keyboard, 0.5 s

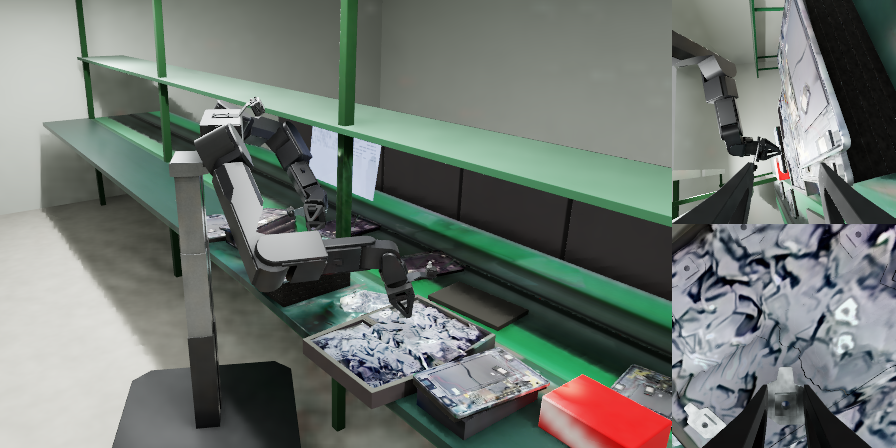R 186 745 1375, 32 95 1, 2 0 -100, 24. L -83 691 1878, -14 22 -97, 9 97 21, 43. Camera 842, 0 34 94, 100 0 0

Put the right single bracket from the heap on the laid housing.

R> a35 r12 w40 q12 x5
